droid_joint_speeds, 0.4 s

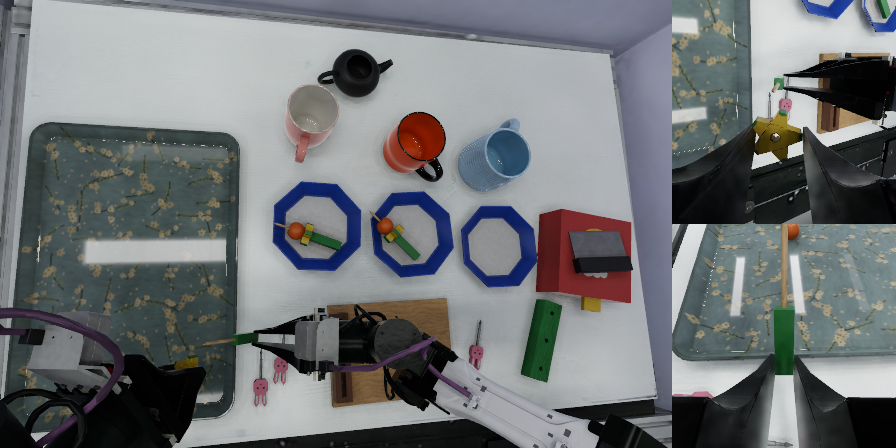R joints 55 120 58 52 -32 -5, 232 176 78, 4 99 -15, 100 -4 -1, 13. L joints 18 53 54 -57 36 -7, 213 269 192, 62 -42 -67, 3 -83 55, 34. Camera 300 200 708, 15 -21 -97, -2 -98 21

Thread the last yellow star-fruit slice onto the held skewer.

[0.00, 0.00, 0.00, 0.00, 0.00, 0.00, 1.00, 0.00, 0.00, -0.01, 0.01, 0.00, 0.00, 0.74]
